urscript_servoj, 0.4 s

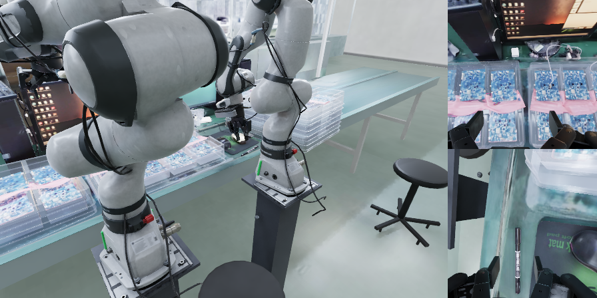R joints -5 -5 -4 -164 -10 141 -102, 265 -363 79, -31 -5 -95, 93 17 -31, 51. L joints 7 -64 4 -163 -2 128 11, 353 354 410, 50 0 -87, -1 -100 0, 89. Camera -581 424 647, 69 -54 -48, -62 -79 1
servoj([-0.0958, -0.0901, -0.0784, -2.8581, -0.1828, 2.4580, -1.7757]) # right
rq_move(111) # right
servoj([0.1256, -1.1172, 0.0724, -2.8424, -0.0305, 2.2355, 0.1887]) # left
rq_move(2) # left

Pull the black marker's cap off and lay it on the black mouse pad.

servoj([-0.0698, -0.0909, -0.0900, -2.8487, -0.1813, 2.4287, -1.7558]) # right
rq_move(0) # left
